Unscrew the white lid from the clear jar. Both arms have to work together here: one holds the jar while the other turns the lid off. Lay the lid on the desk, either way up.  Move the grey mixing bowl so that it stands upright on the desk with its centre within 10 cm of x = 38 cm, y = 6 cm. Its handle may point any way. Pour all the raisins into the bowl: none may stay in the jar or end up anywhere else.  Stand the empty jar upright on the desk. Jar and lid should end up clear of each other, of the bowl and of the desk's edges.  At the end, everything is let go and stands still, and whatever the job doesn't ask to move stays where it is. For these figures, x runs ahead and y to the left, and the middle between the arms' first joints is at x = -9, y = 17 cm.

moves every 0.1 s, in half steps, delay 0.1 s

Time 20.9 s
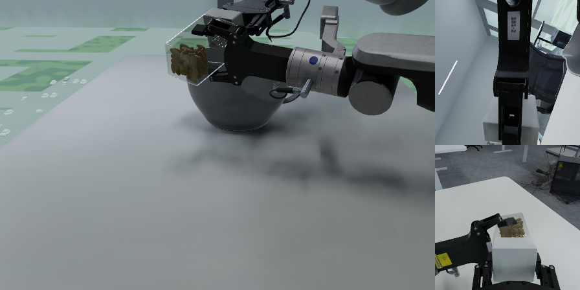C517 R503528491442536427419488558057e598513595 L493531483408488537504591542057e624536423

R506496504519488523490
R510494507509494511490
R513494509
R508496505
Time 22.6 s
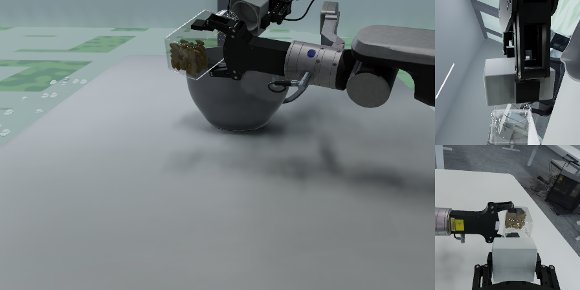C517 R514522505444540427417472548057e607502609 L493529487409490541507592538057e621536422

R506494636521508485490e553446545 L497454610475536510490
R506494636521508483490e548450535 L495470621471540512490
R508494634519510483490 L497488616465538516490
R506496638521510483490 L497494608463534520490
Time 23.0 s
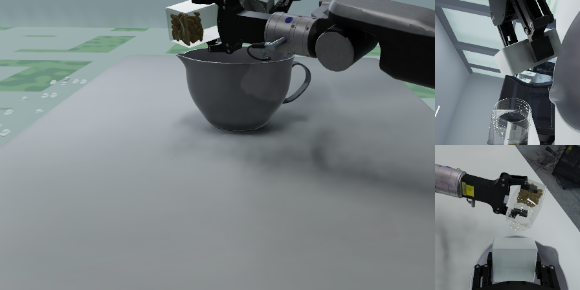C517 R518522530449557435415477547057e617490618 L493523510424495565507598516057e608534421

R506494636521508483490 L500498572460520531490
R504494636521510483490 L504494540459508543490
R504500636523510483490 L509500521459504547490
R506506634523510481490 L513500513459502547490
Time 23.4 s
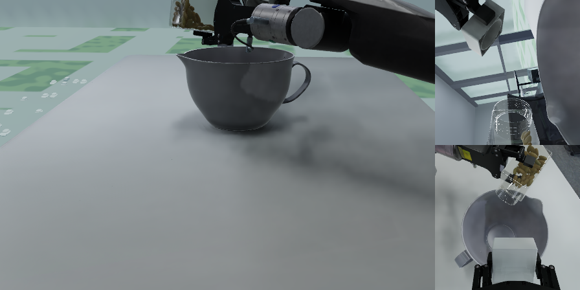C517 R521522554456571445414483547057e623480622 L494523523433499574487599490057e597530421

R508522628523510479490e500498500 L517500513461500548490
R506536624525510478490e490508497 L521498517461500550490
R506564604524510474490 L525500520461500548490
R506580592524510472490 L527498522461498548490
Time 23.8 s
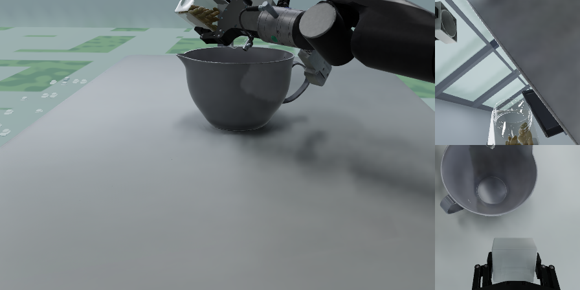C517 R524527580466586462414488549057e624479623 L497523526433497574454580461057e593527418

R504596566522510475490 L530498524461498548490
R501608548523510477490 L532500526461498546490
R504618526521506477490 L532500524465498544490
R501620514519506479490 L532498524467498542490
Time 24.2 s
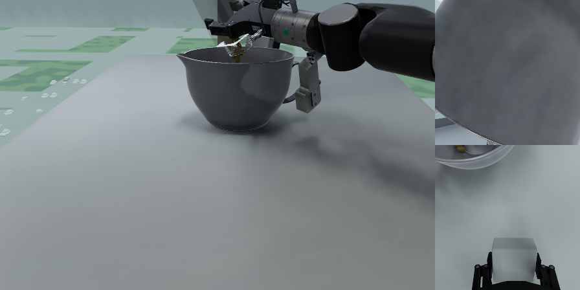C517 R526548596482596480416495554057e616484620 L503524530433495574432543441057e591525416

R498608504517506483490 L521500519476498530490
R498594500513504485490 L515500513485500519490e473478492
R498564498507502492490e467508484 L506500506493500508490e473476490
R496538500e482496493
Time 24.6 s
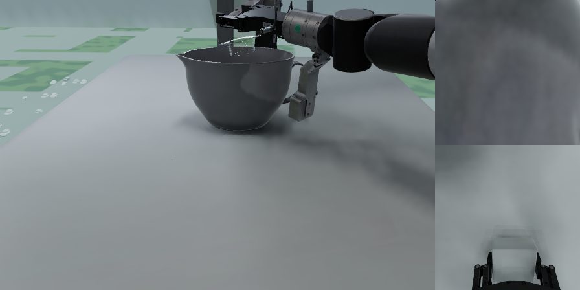C517 R527570598495600493417500556057e607492615 L507524534433493574426516434057e587522415

R495512510
R496504506
R498504506
R498504506
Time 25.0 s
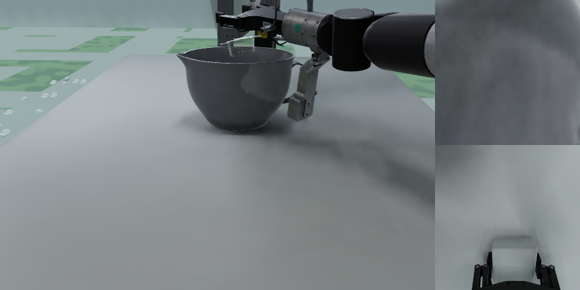C517 R526574597496600493418500557057e605491614 L508524534433494574426514435057e586521414

R500504504
R500504504
R500504504
R500504504
R500504504502500500514 L498498494506500494490
R500504504502500500513 L495498488511502487490
R500504504502500500511 L490500473524502470490
R498500504 L483502459535502456490
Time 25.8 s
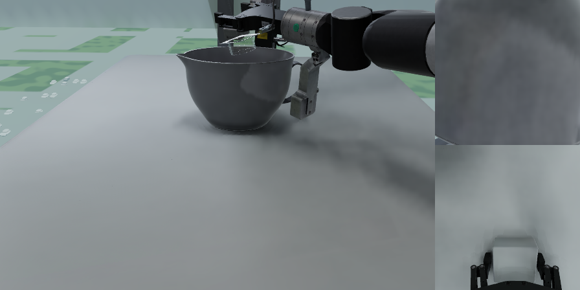C517 R526575598496600494417500556067e605491614 L507523533434494574427525437057e587521413

R498480504e496476506 L481502449545500449490
R500462504e499466510 L480504443549500445490
R497416510491500509500 L484508443551500443490
R498388508477500517500 L484510441551498443490
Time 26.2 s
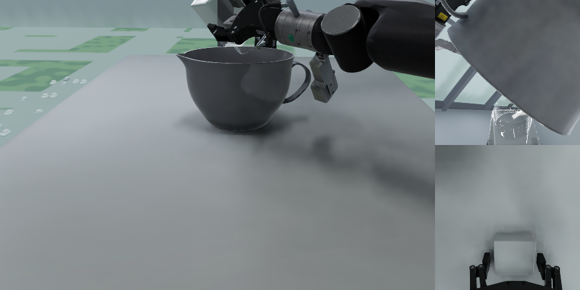C517 R527572598497600494417500556069e605488615 L503523524433495574442565451057e592523410

R497406516479502519500 L488514443553496443490
R501438512483502513500 L490516442553496445490
R502472504490500507500 L497520444555494445490
R500490506 L496522442555492445490
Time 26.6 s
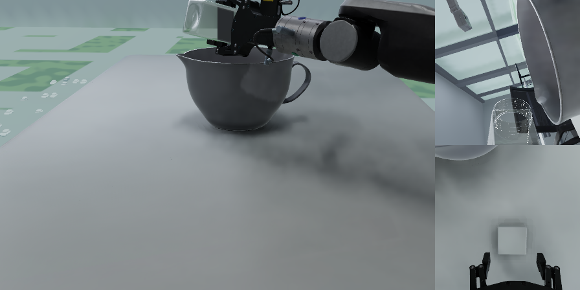C517 R527554599486597478418501557069e614481620 L500526511429497570484598488057e601526407

L501528446555490447490e548514495
L503530446555488447490
L507534445555486447490
Re498484502 L509536445555484447490
